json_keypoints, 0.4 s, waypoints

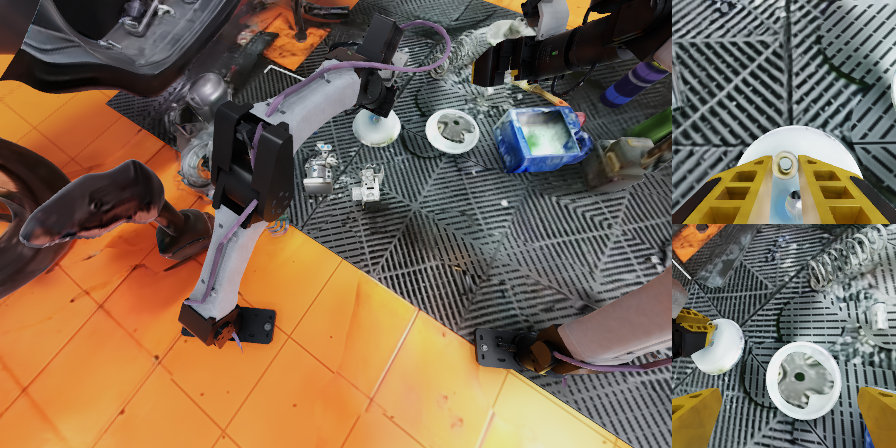R 518 -208 191, 55 35 -76, 33 -93 -18, 93. L 560 3 68, 55 -29 -78, -48 -88 -1, 17. Camera 73 59 560, 29 6 -95, 8 -100 -4
{"right": {"points": [451.8, -249.5, 282.3, 499.2, -155.6, 201.4, 536.2, -260.3, 180.6]}, "left": {"points": [494.1, 38.2, 161.3, 551.2, -13.3, 67.3, 569.1, 19.0, 67.7]}}

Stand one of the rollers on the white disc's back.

{"right": {"points": [451.2, -249.6, 282.0, 498.3, -155.5, 201.1, 536.3, -260.4, 180.6]}, "left": {"points": [492.8, 35.6, 157.5, 551.2, -14.2, 64.0, 566.5, 12.9, 64.2]}}
